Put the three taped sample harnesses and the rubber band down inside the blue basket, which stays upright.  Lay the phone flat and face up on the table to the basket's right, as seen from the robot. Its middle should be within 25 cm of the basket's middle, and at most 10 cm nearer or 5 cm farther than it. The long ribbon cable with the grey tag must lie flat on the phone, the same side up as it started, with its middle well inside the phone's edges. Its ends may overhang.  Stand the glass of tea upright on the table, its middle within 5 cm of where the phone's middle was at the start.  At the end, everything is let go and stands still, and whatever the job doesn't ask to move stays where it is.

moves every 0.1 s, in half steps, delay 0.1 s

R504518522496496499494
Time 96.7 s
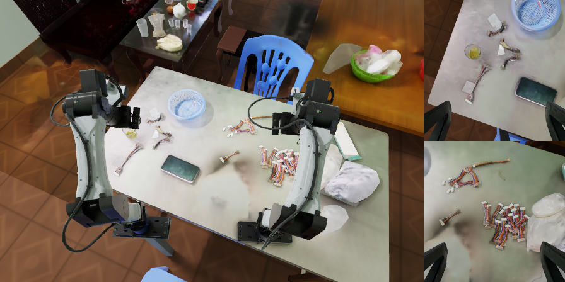C559 R569664365504587549600499494098 L432664371503587549600500495098

R509538543493490497494
R513554563489486498487
R511562565487484497490
R509560565489482496495
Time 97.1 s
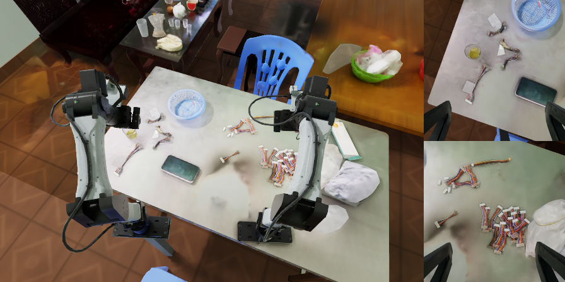C559 R571670372503589545600498497086 L432664371503587549600500495098

R505538544493486497500
R505538544493484497489
R505540552493482497489
R508550568491480498495
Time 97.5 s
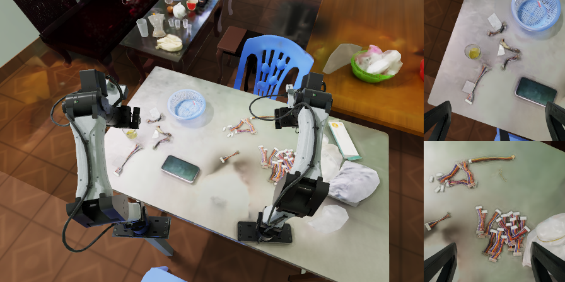C559 R573678380501592539600497503075 L432664371503587549600500495098

R503534554495484497500
R504524558499482496490
R503518565501482496490
R506530578499480496495
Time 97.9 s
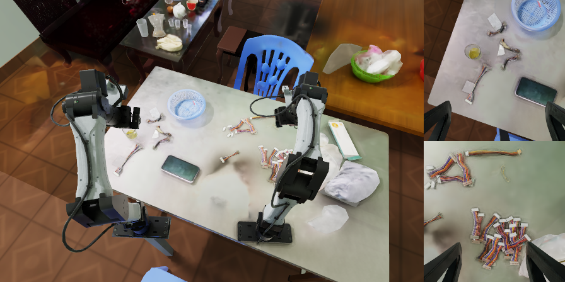C559 R575688387499595532599498510066 L432664371503587549600500495098

R502528561500482498500
R502526561500482498489
R502524569501482496489
R504534579499480496495
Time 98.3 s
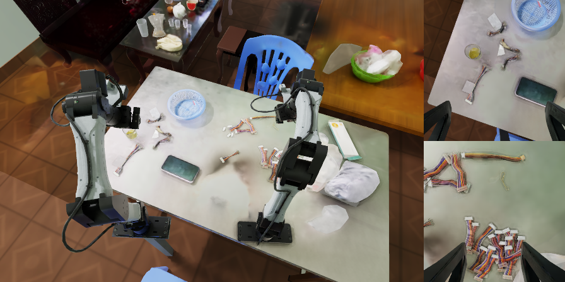C559 R577695396498596527598498517056 L432664371503587549600500495098

R500530559497482496500
R502532559497482496490
R503528563497482496490
R505538574495480497495
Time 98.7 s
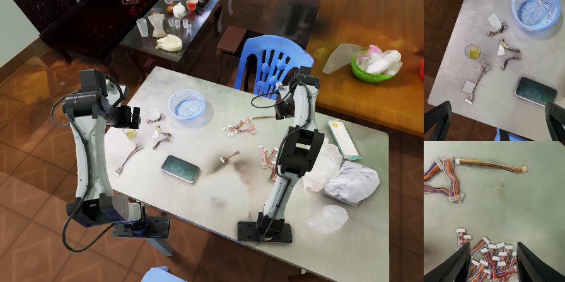C559 R579702406496597523597498524046 L432664371503587549600500495098

R501534555495482497500
R500544551495482495490
R500546549497482495490
R501554555497480495495
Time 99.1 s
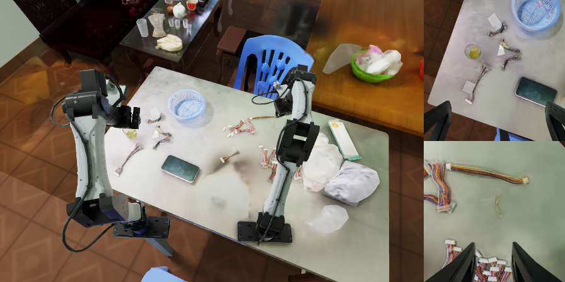C559 R581710414495598518595499531037 L432664371503587549600500495098

R498548539495484497500
R498544529495484497493
R496534521499486496493
R494532520499488496500
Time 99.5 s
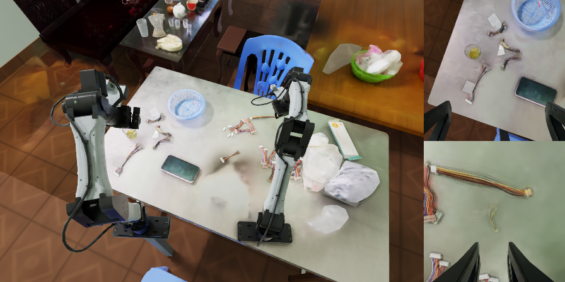C559 R582720418495599513593500537029 L432664371503587549600500495098

R493532518499488496500
R493534516500490498500
R493526516502490498500
R493522514500492498500
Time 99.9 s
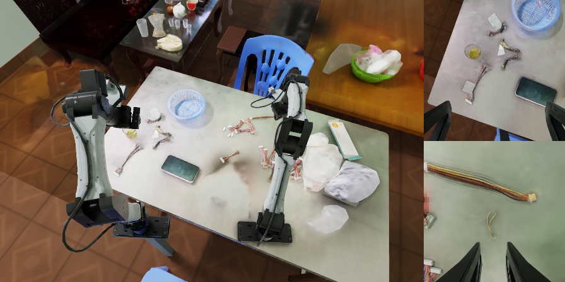C559 R582724420495599512591500541028 L432664371503587549600500495098

R491526508498492498500
R492530510498492498500
R492526510498492498500
R492520510500494498500
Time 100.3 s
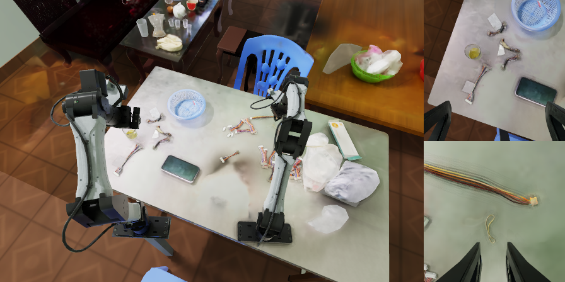C559 R582727420495599510591500542028 L432664371503587549600500495098

R492516510
R492508510
R491508508
R491508506
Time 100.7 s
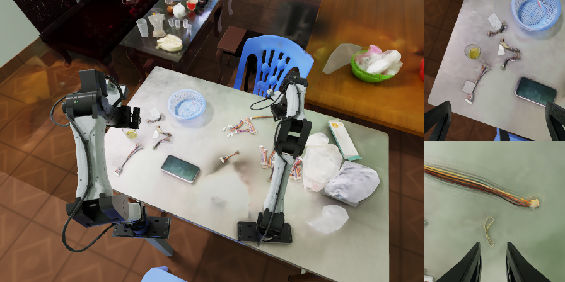C559 R582728421496599510590499543028 L432664371503587549600500495098

R491508506
R493508506
R494508501
R498508500
R500504500
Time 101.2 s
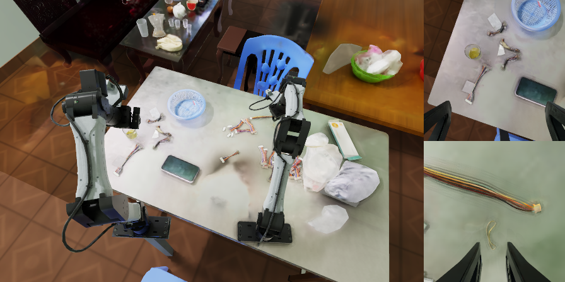C559 R581729421496599511590499545028 L432664371503587549600500495098

hold
hold
hold
hold
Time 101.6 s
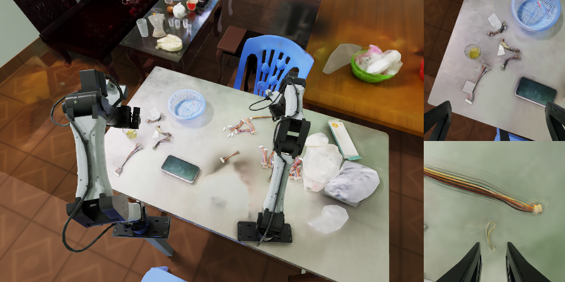C559 R581729421496599510589499545028 L432664371503587549600500495098

hold
R500518492498500500500
R503536483496500501500
R502542479492500502500
R503528487
R506516501
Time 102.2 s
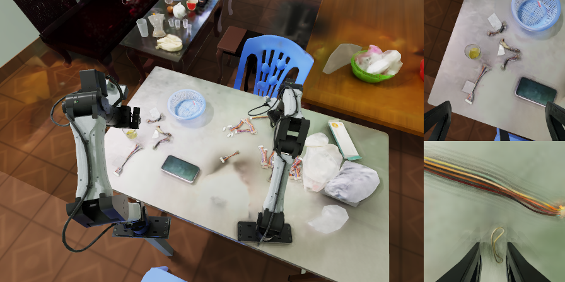C559 R580738419495600506589502545028 L432664371503587549600500495098

R505518497
R505518495
R505522495
R505522493
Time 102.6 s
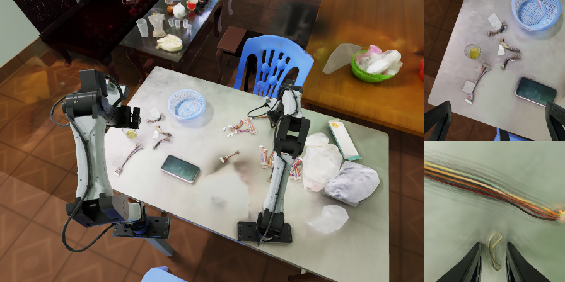C559 R580739419496600508589500545028 L432664371503587549600500495098

R505522493
R505522493
R505522493
R505522493496502501495
R505522493496502501495
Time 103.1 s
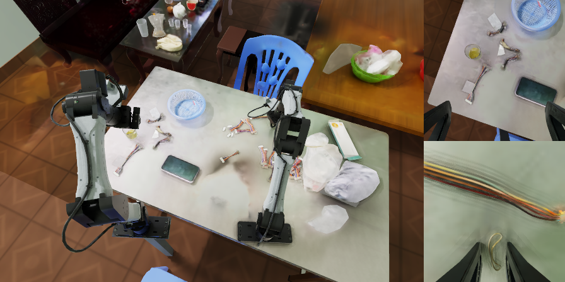C559 R580739419496600509589500545027 L432664371503587549600500495098

R505522493496502501495
R504522491496502501495
R504522491494502501495
R504522491494502501495
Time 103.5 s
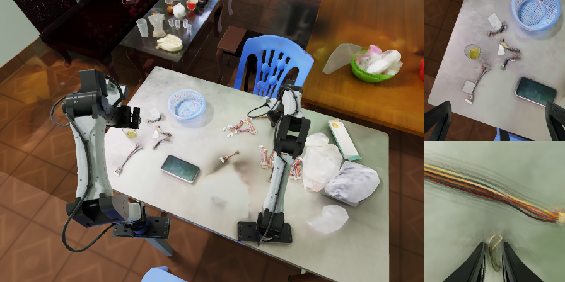C559 R580739420495599509589500545020 L432664371503587549600500495098

R504522491494502501495
R504522491494502501495
R504522491494502501495
R504522491494502501495
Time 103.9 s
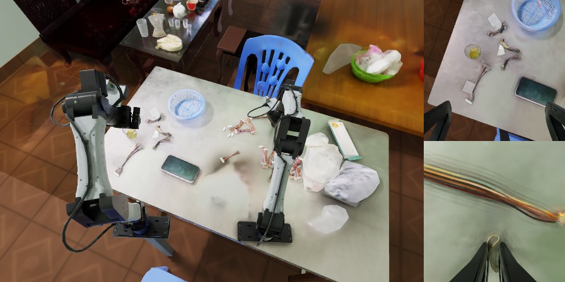C559 R580739420495599509589500545013 L432664371503587549600500495098

R504522491494502501495
R504520491494502501495
R504522491494502501495
R504506491494502501508
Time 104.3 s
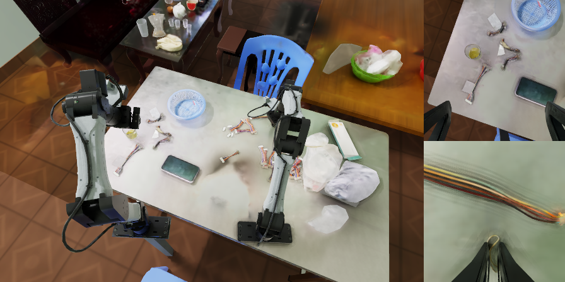C559 R580739420495599509589500545012 L432664371503587549600500495098

R504492491
R503464493
R504438497
R508406509508502498500
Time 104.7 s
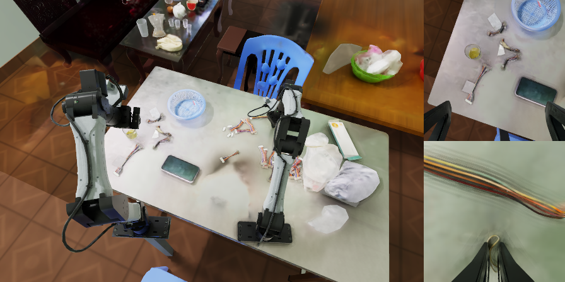C559 R580739417494600504589504545012 L432664371503587549600500495098

R511380522522502496500
R510400520522502496500
R507420515518502496500
R507424515518500496500
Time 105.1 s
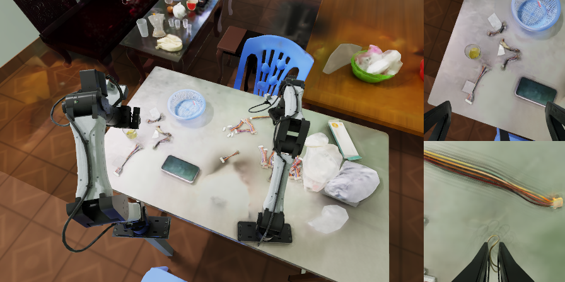C559 R580733418495600503589503545012 L432664371503587549600500495098

R509426514518502496500
R509428514518502496500
R507428515518502496500
R507432513516500497500
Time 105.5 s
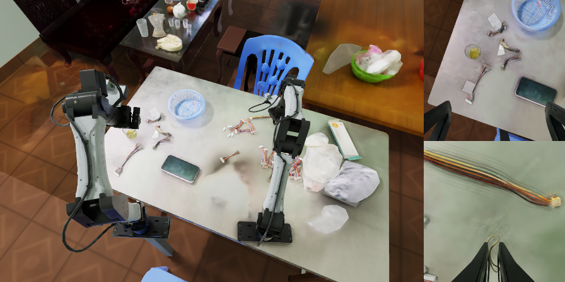C559 R580731418495600504589503545012 L432664371503587549600500495098

R504444511514500497500
R501470506508500498500
hold
R499512496
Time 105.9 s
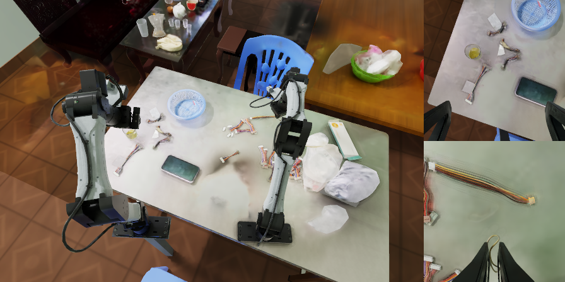C559 R581722420497599512589498545012 L432664371503587549600500495098

R499514496
R500512498
R500512498
R500512498
R500512498
R500512498
R500512498
R500510498
R500510498
R500510498
R500510498
R500510498
R500510498
R500510498
R500510498
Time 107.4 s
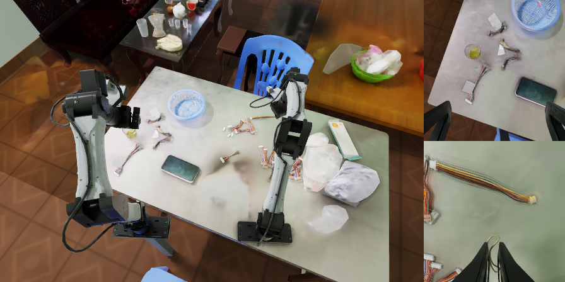C559 R581722419496599511589498545012 L432664371503587549600500495098

R500506500
hold
hold
R500494502
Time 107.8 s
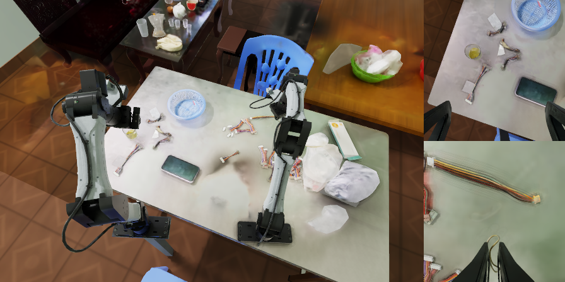C559 R580724419496599509589499545012 L432664371503587549600500495098

R501492504
R500492502
R471486510507502503500
R442480518511504504500
R447482511509504504500
R425470512511504506500
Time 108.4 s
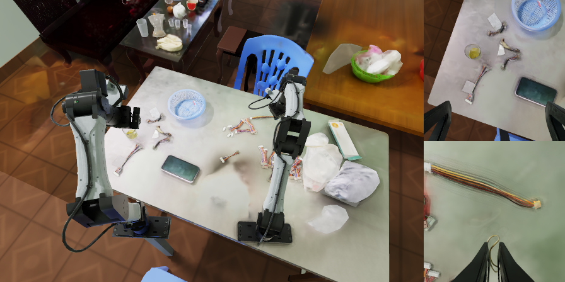C559 R578726420496599510589499545012 L432664371503587549600500495098

R414454518518506509500
R404446520520510510500
R425448512516508509500
R423454512516510509500
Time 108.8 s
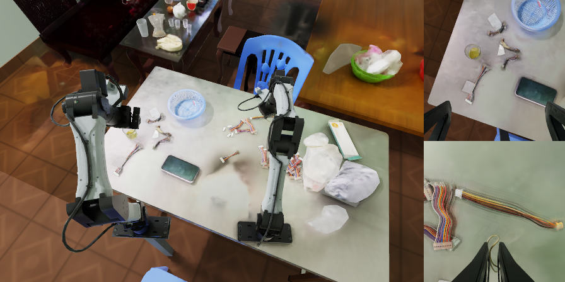C559 R567727423495599515589498545012 L432664371503587549600500495098

R421460514516510509500
R409460515519510510500
R424458510514508509500
R424456508514510509500
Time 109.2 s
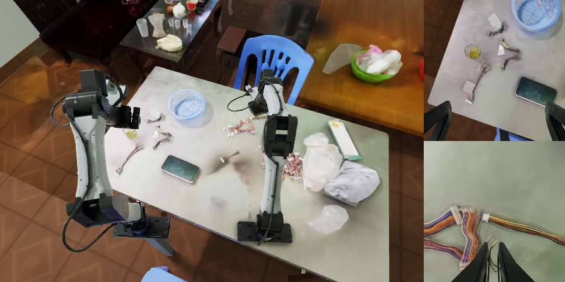C559 R555727426493597521590497543012 L432664371503587549600500495098

R423454514519510510500
R411454516520510510500
R428454507514508509500
R426456507514510509500
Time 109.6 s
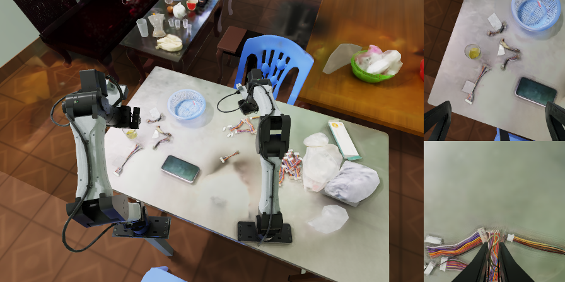C559 R544727429491596527591497541012 L432664371503587549600500495098

R427456511516512509500
R415456515518512509500
R432456508514510507500
R432458508514510507500
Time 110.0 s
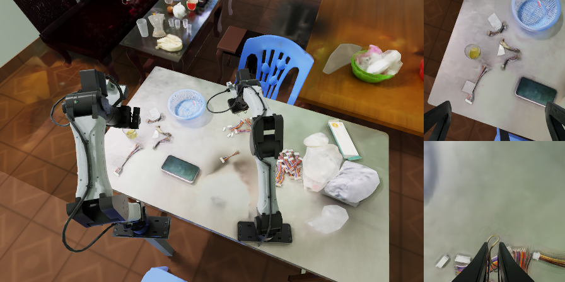C559 R532726432488594533592498540012 L432664371503587549600500495098

R434460516518512507500
R421460521520512506500
R437466511513510505500
R435470511513510505500
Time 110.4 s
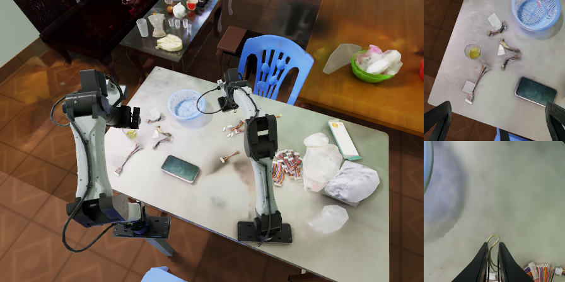C559 R520724434486591539592498538012 L432664371503587549600500495098

R432470524516512507500
R420472529518512507500
R435480522513510505500
R434492518511510506500
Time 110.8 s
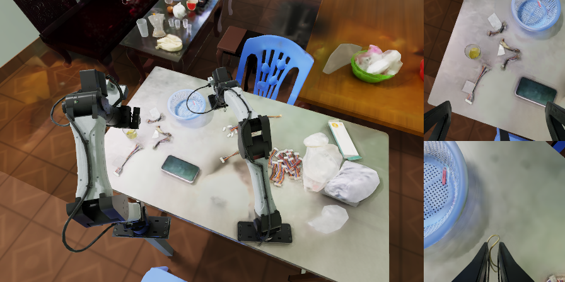C559 R509721436484588545593498536012 L432664371503587549600500495098

R432492524513512505500
R420488529518514507500
R435488520513510505500
R434490518513510505500
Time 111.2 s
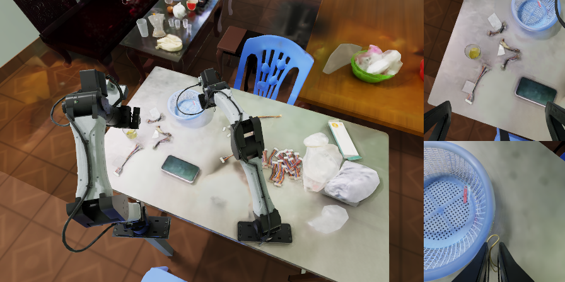C559 R498722439483585551594498534012 L432664371503587549600500495098

R432490524516512507500
R420490529518514509500
R436494517514512507500
R445512511511510506500
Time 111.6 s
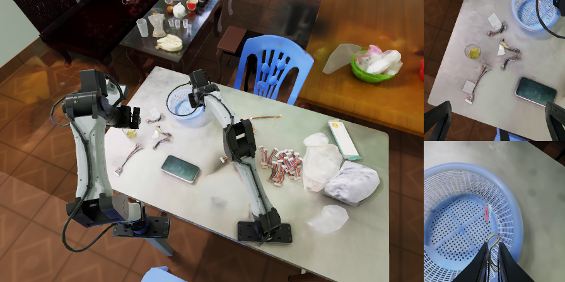C559 R487722442482580557595498532012 L432664371503587549600500495098

R458522515511510506500
R464530516509512504500
R465534509507510503500
R471520508507508505500
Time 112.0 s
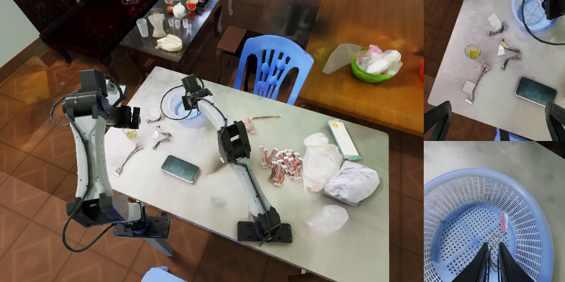C559 R480727444482578560595499530012 L432664371503587549600500495098

R479510506507506505500
R489506504505506503500
R496518499500506500500
R497526496498506498500
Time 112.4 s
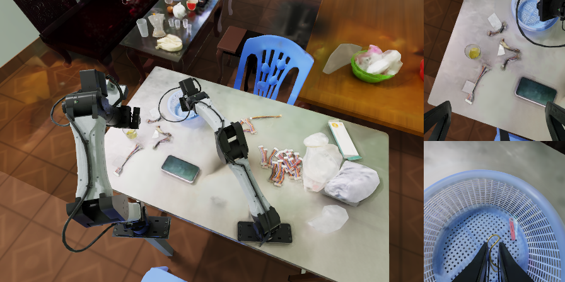C559 R477729446481575563595500530012 L432664371503587549600500495098

R495532497498506498500
R495532497498506498500
R495528497
R493518497
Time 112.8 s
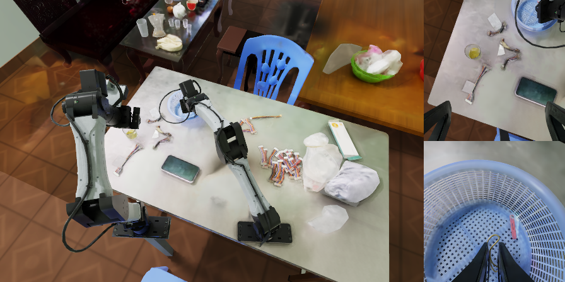C559 R478733446482576562596499529012 L432664371503587549600500495098

R495514495
R494516493
R494516493
R496514493
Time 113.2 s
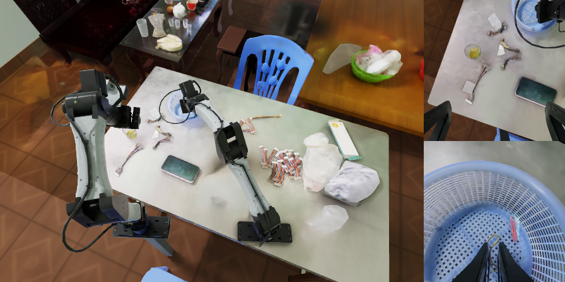C559 R477733446482576563596499529012 L432664371503587549600500495098

R494514493
R496514493
R497510495
R499510496
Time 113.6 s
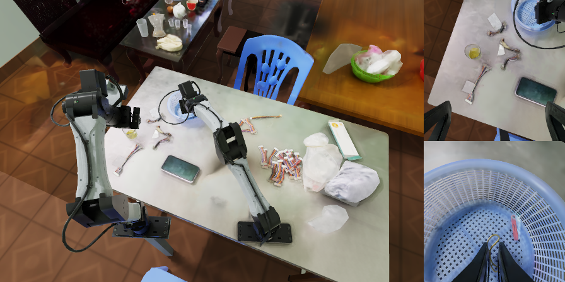C559 R477733446483576563596499527012 L432664371503587549600500495098

R499510496
R499510496
R499510496
R499510496
R499510496
R499508496
R499508496
R499508496
R499508496
R499506496
R499506496
R499506496
R499506496
R500504498
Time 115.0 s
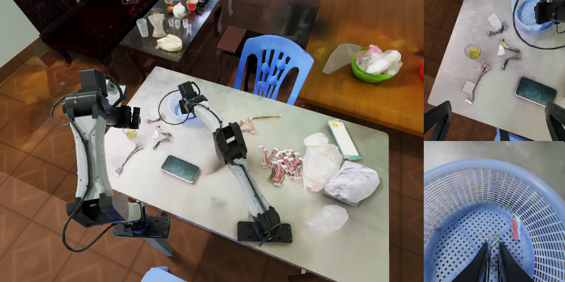C559 R477734446483576563596499527012 L432664371503587549600500495098

hold
hold
R500494500500500500514
R500486500500500500513
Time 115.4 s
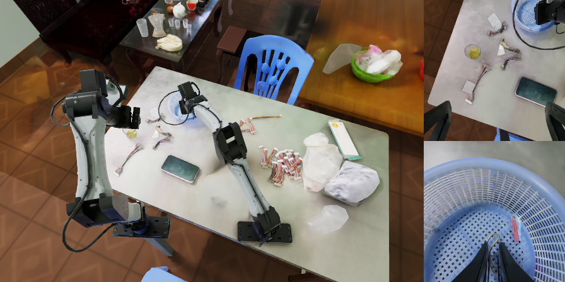C559 R477735445484576562596499527015 L432664371503587549600500495098

R499460506507500503507
R499428515514500507500
R499400513519500510500
R499370513521500512500
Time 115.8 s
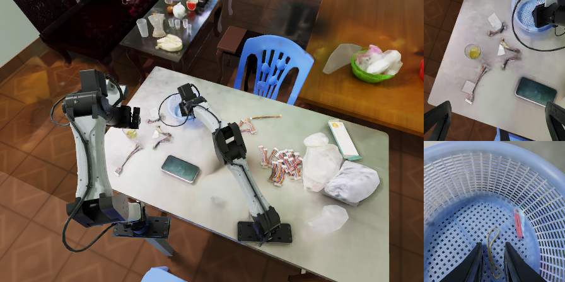C559 R477737444485578561596498527024 L432664371503587549600500495098

R499362515521500512500
R503334514521502512505
R501336516523502514505
R495336526528502515500
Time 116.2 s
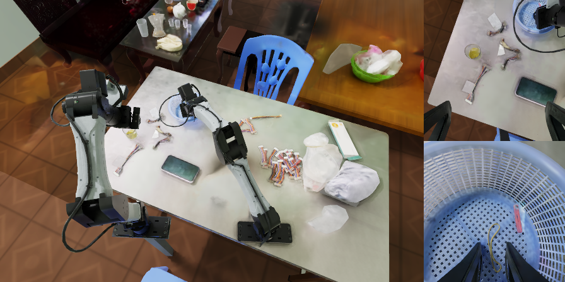C559 R479737441486580558596497527028 L432664371503587549600500495098

R492344530530502516500
R492356530528502517500
R492360528528502517500
R492360528528502517500
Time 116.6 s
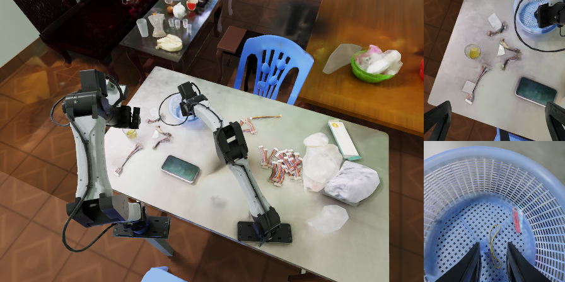C559 R479734441486580559596497527029 L432664371503587549600500495098

R500340518524504516500
R509340506517506511500
R513382501512506508500
R527414490507506505507 L499512513500492498495
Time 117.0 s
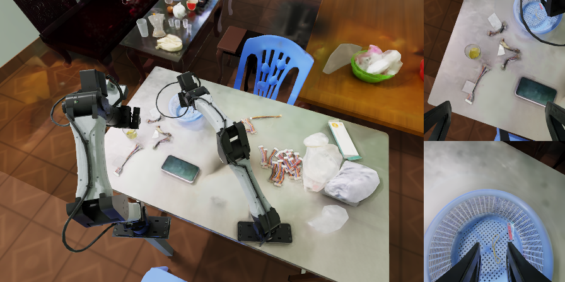C559 R478715443482574565596500526029 L432664371503587549600500495098

R546442474498508500507 L497522527498484498495
R561448461493510497500 L496534538495476497500
R549460471496508499500 L495530527493478497500
R559468469493510497508 L494534528493474495494
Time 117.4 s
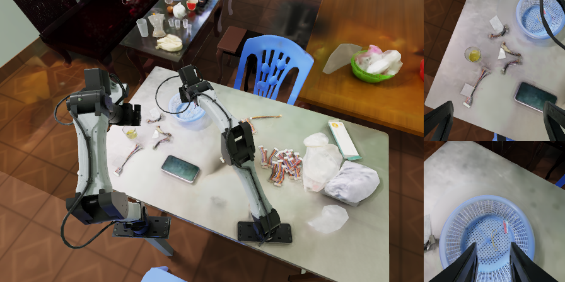C559 R481703438482573566597501525035 L432666375501587548600499500094

R574482462489510494508 L493534536495470495494
R586488452484512493500 L493542544495466495500
R567488468491510496500 L494536532495472495500
R564480466493510497508 L492536530495470497494
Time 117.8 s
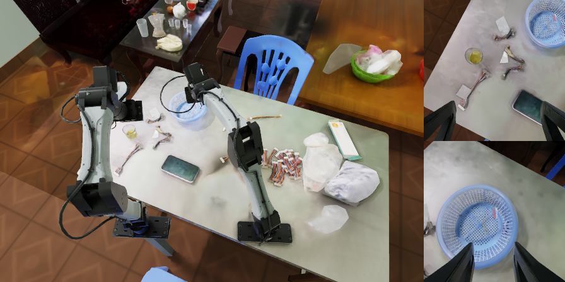C559 R489698431485576563598501522042 L432672381497589546599497512088

R569486457491508496508 L493536536495468497494
R581486448489510494500 L493544544493464495500
R566488464491508496500 L492538532493472497500
R564486464493508497508 L493534534497470496494
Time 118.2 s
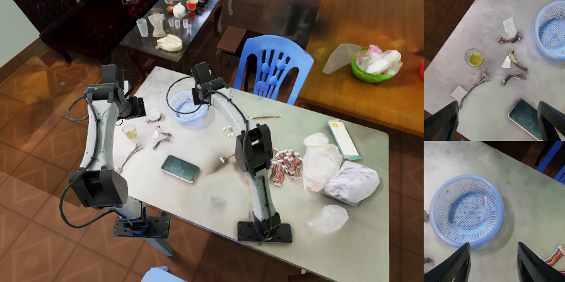C559 R497694424489579560598500519050 L431677387493590543597495525083

R566492456493508497507 L494532538500468498494
R578494445491508498500 L493542544495464497500
R563492460494508499500 L492534532495472497500
R563488460494508499508 L491528537498470498494
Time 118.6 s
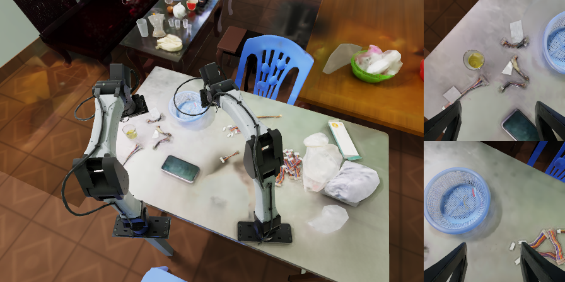C559 R506690418491580560599499515057 L430684393489592538592495538077

R564494454491506498508 L493518544502468498494
R574498444489508496500 L493524555502464498500
R559498461493506497500 L495516544504472499500
R559494459496504499507 L494516542504470499494
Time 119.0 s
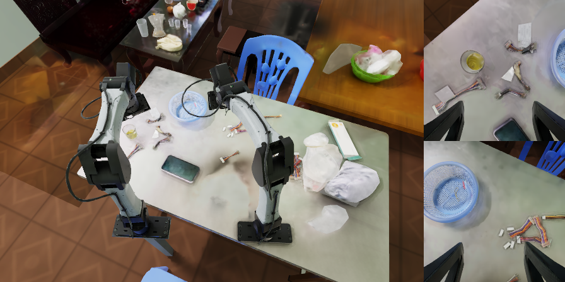C559 R515685410493581558599500512064 L430690398486593533586495550071

R564498452493504497507 L494514548504468499494
R574496444491506496500 L493522557504466497500
R557498460493504495500 L494520542502472500500
R555496460493502497508 L494520542502472500493
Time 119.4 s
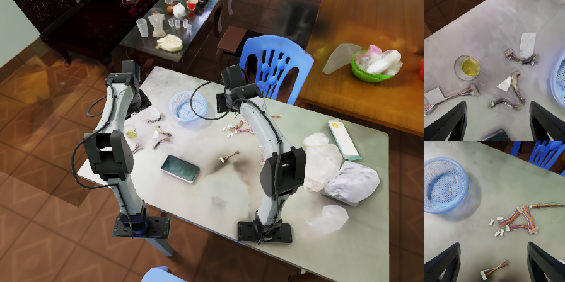C559 R524681403495581558600500508070 L429695404483594529579495561066

R560504455491502496508 L494516548504470499493
R572502444489504496500 L493526555502466500500
R553500460493502495500 L495522536500472500500
R553498458493502497508 L495524536500470500494
